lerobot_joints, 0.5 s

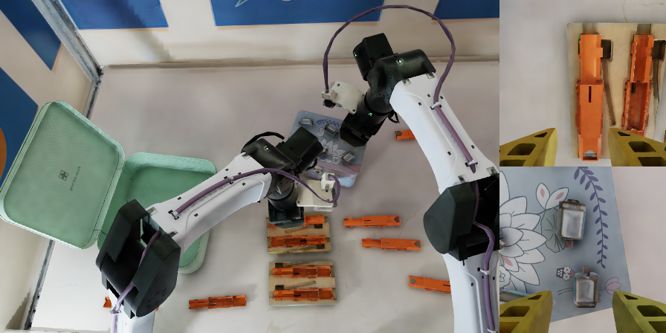R joints 18 137 136 -77 -7 -40, 481 -130 113, 16 18 -97, 86 -51 4, 39. L joints -42 117 93 -58 7 44, 304 7 69, 2 -19 -98, -100 -9 0, 33. Camera 11 7 856, 45 11 -89, 5 -99 -10
{"right_j1.pos": 18.3, "right_j2.pos": 136.7, "right_j3.pos": 136.4, "right_j4.pos": -77.1, "right_j5.pos": -6.6, "right_j6.pos": -40.1, "right_grip.pos": 42, "left_j1.pos": -41.7, "left_j2.pos": 116.6, "left_j3.pos": 93.5, "left_j4.pos": -58.2, "left_j5.pos": 7.2, "left_j6.pos": 43.6, "left_grip.pos": 36}

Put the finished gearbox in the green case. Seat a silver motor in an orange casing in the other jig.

{"right_j1.pos": 18.0, "right_j2.pos": 136.2, "right_j3.pos": 136.4, "right_j4.pos": -76.9, "right_j5.pos": -6.7, "right_j6.pos": -40.1, "right_grip.pos": 42, "left_j1.pos": -41.9, "left_j2.pos": 116.6, "left_j3.pos": 93.8, "left_j4.pos": -59.1, "left_j5.pos": 7.1, "left_j6.pos": 43.5, "left_grip.pos": 35}
